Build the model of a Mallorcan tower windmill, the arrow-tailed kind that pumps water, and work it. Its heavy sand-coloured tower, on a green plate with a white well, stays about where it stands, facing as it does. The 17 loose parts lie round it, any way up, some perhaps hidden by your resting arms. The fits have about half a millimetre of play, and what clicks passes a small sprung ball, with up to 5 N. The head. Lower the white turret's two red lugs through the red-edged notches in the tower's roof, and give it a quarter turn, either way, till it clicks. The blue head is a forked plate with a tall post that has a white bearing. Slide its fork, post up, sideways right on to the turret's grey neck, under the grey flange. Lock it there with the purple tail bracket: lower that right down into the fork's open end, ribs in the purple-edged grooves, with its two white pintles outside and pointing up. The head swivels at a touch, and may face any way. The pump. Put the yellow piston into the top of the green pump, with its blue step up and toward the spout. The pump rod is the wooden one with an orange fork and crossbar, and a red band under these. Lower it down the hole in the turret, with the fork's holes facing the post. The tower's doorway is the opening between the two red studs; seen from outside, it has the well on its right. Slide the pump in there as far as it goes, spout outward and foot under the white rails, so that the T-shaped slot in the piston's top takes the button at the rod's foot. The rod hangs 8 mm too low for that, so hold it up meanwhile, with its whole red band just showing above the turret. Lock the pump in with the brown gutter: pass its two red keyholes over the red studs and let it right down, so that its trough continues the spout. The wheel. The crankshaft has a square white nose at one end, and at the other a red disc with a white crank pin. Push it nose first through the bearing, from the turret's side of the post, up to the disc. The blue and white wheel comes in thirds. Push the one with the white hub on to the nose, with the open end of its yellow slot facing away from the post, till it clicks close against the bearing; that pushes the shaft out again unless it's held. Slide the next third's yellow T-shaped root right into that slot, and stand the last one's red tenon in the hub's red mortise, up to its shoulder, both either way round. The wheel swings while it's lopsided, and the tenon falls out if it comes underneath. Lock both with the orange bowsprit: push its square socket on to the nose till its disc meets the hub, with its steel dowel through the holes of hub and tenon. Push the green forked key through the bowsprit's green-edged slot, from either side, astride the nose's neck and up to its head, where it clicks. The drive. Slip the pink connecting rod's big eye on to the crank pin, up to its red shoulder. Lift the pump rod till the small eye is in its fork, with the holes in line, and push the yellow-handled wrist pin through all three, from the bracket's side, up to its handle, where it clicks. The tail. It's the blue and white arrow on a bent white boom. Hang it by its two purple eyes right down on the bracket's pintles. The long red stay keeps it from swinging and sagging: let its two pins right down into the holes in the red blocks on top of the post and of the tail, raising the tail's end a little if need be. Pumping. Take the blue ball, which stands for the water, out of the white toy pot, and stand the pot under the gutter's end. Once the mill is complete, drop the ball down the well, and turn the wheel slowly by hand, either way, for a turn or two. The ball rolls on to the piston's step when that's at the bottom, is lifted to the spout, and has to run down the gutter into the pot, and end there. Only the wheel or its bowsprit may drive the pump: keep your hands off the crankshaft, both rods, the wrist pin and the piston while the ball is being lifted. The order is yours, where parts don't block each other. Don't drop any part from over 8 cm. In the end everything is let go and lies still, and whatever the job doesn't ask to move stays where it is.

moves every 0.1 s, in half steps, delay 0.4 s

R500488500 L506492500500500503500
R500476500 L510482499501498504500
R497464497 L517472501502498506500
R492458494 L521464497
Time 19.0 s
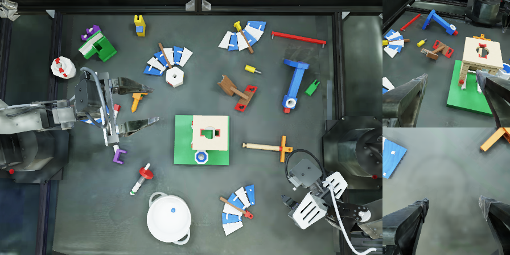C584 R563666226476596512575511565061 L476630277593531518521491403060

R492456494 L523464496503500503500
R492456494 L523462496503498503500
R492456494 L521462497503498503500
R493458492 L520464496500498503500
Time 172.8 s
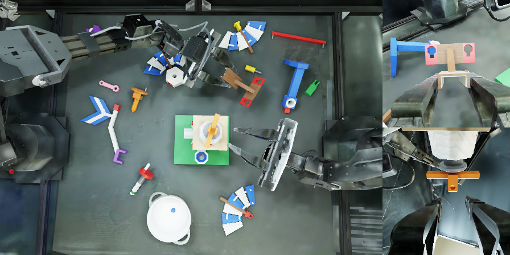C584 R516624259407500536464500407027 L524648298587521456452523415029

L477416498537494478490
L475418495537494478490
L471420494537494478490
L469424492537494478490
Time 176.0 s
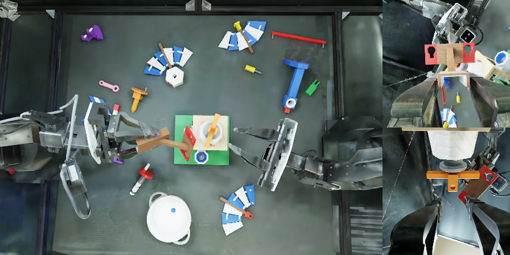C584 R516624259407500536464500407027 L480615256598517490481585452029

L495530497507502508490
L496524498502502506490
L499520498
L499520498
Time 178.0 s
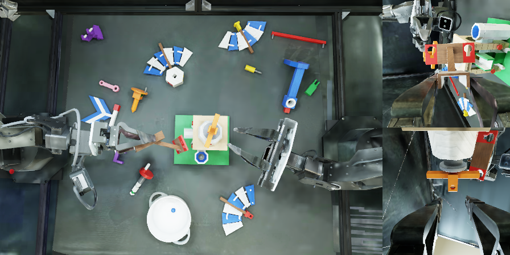C584 R516624259407500536464500407027 L476627256595530491470595497029

L487530501541516507490
L489530502541514507490
L487528503541516507490
L486530502538516507490
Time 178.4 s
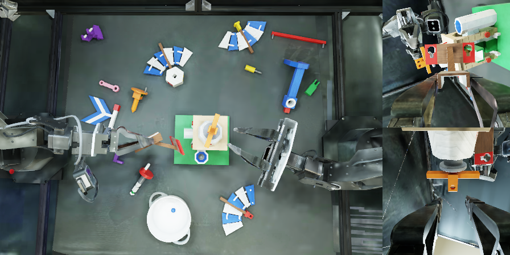C584 R516624259407500536464500407027 L474632256594534492468592521029

L486530502538516507490
L487530503539516506490
L487530503538516507490
L487528503538518507490
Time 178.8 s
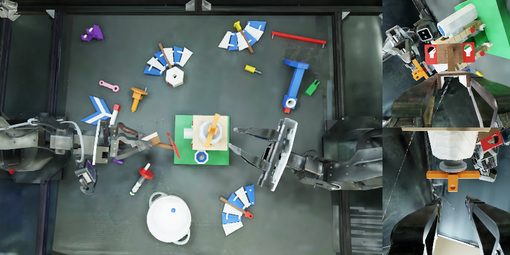C584 R516624259407500536464500407027 L472637255591540492469581550029

L489528502538518507490
L489528502538520507490
L491526502538520507490
L494524502539520506490
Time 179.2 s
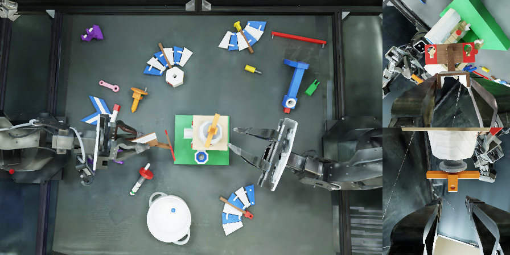C584 R516624259407500536464500407027 L470642255589545493472566569029

L500522506538520504490
L505522503537522503490
L514520504538522501490
L522512507538522498490
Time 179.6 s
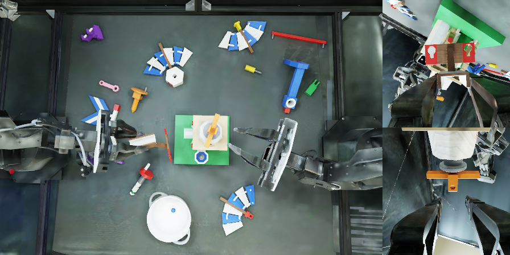C584 R516624259407500536464500407027 L468647255587549494481543588029

L533508511539520496490
L543504513539520493490
L541504523527512492490
L535502525516504494490
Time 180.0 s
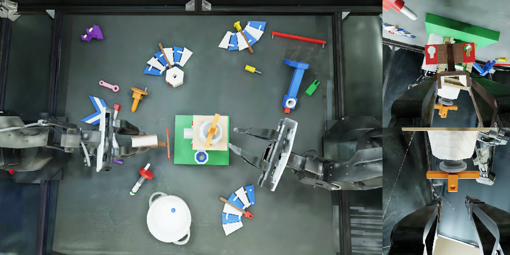C584 R516624259407500536464500407027 L469652256585553495494520598029

L528498529510498494490
L523496523508498493490
L522492516503500495490
L522492510
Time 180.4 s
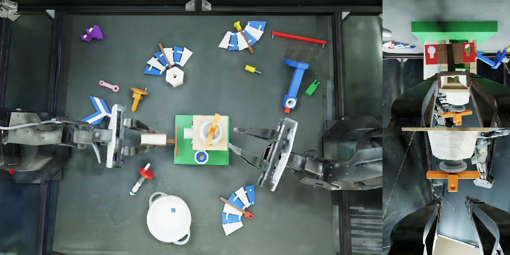C584 R516624259407500536464500407027 L474654258585552496502503600029

L524490506
L524490503
L524490500
L518490500
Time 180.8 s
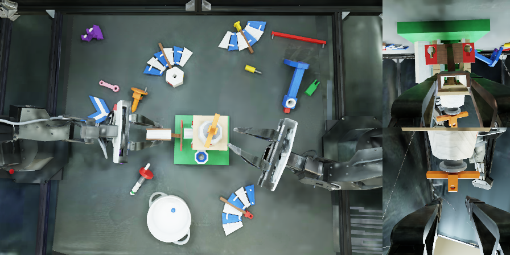C584 R516624259407500536464500407027 L477655261586551499501501600029

L513492499
L510490499
L509490498
L507490499
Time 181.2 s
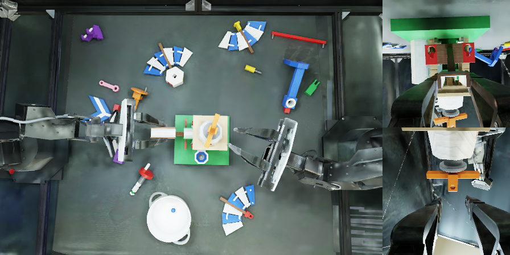C584 R516624259407500536464500407027 L480655262586551499501501600029

L507492499
L507492499
L504494499
L502496499
hold
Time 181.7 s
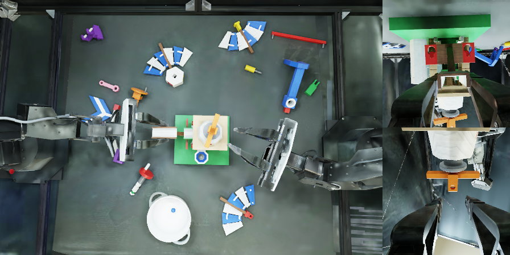C584 R516624259407500536464500407027 L481655262586551499501501600029

hold
L503496500503500497490
L507494499503500495490
L506496498
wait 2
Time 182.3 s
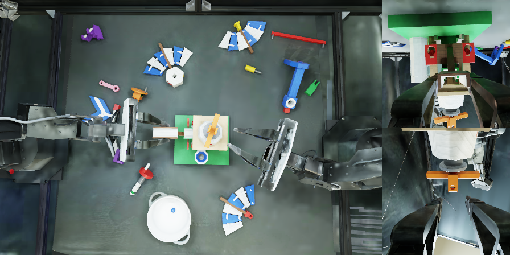C584 R516624259407500536464500407027 L481654262587550499502499600029

L497506500
L497506500
L497504500
hold
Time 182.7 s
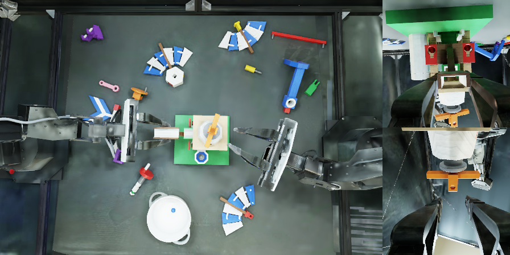C584 R516624259407500536464500407027 L482653261588548499502499600029

hold
L500502500
L503502500
L503502500
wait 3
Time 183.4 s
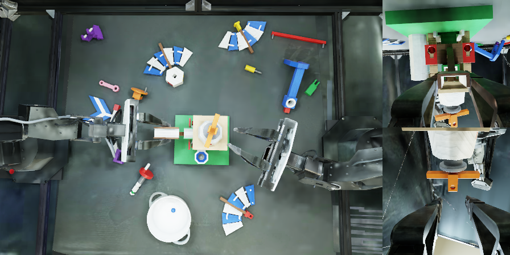C584 R516624259407500536464500407027 L482653261588548499502499600029

hold
hold
hold
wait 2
L504500502
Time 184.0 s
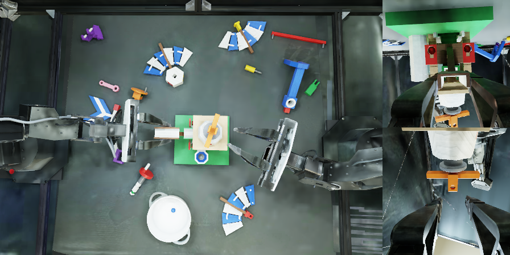C584 R516624259407500536464500407027 L483653262588548499502498600029

L508500501
L511500501
L510500499
L510500499
L510502499
L508500501
L504500499
hold
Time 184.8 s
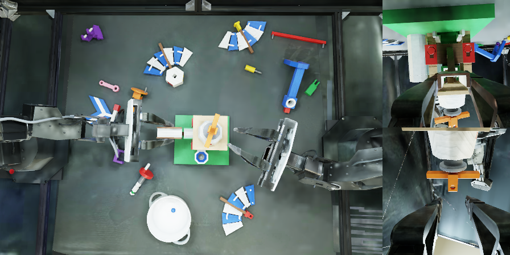C584 R516624259407500536464500407027 L484654262588548499502498600029

L503496500
L503496500
hold
hold
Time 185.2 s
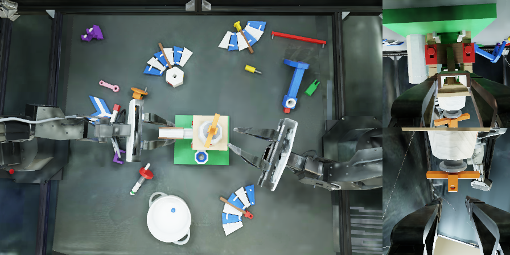C584 R516624259407500536464500407027 L485654261588548499501499600029

hold
hold
L503496500
L503496500
L503496500
hold
L503496500
L501500502
L500504500
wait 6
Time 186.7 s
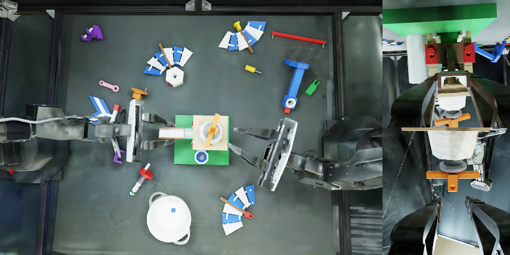C584 R516624259407500536464500407027 L485654261588548499502498600029

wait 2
L500508500
L498514501
L497516500
L492518499498500504490
L492516499
L493512501
L493510498
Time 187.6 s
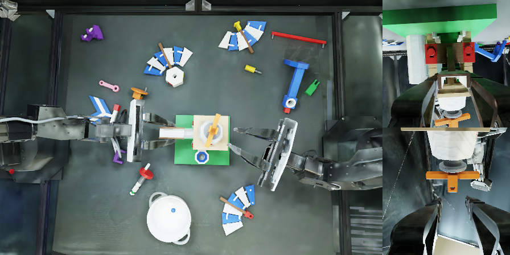C584 R516624259407500536464500407027 L486654262588547499502498600029

L493510501
L493510501
L493508501
L494508500
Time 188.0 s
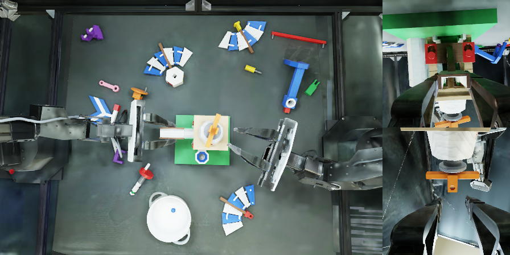C584 R516624259407500536464500407027 L486656261588548499502499600029

L493508498
L493508498
L493508498
L494504500
L497504500
L497506500
L496504498
L496504498
L496504501
L496504501
L496504498
L496504498
L496504498
L497502500
L502500499
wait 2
L500500500500500500515
L500500500500500500515
L500500500500500500513
L507488502
L507490502
L507490502
L507490502
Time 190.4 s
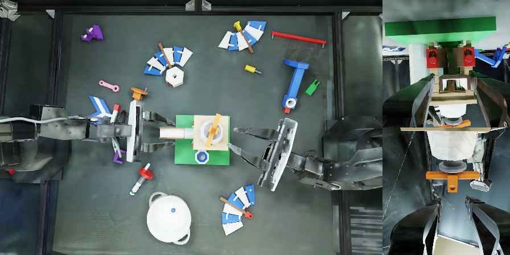C584 R516624259407500536464500407027 L484657261586550499502499600042

L493484501
L481480503
L480486501
L476492505
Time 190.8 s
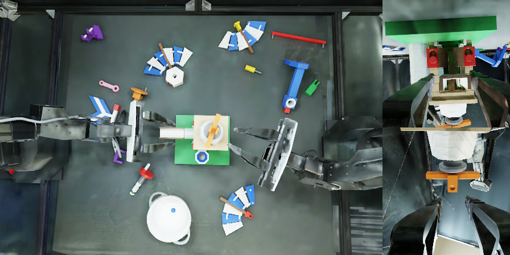C584 R516624259407500536464500407027 L484657261587550499502499600043

L476494505
L477492507
L478494506
L480496507
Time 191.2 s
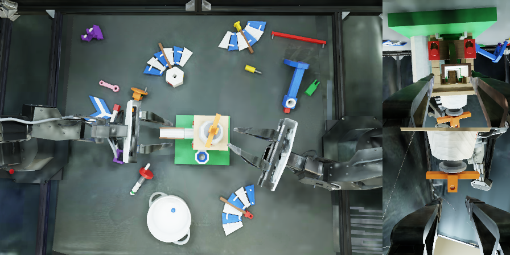C584 R516624259407500536464500407027 L483654261588548498503499600043

L480496504
L481496506
L484498503
L488502505
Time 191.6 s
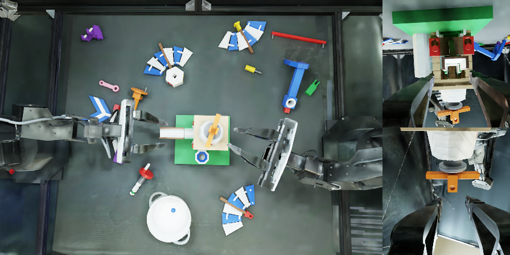C584 R516624259407500536464500407027 L480652261588548498503499600043

L492504507
L495504507
L497504505
L497504505
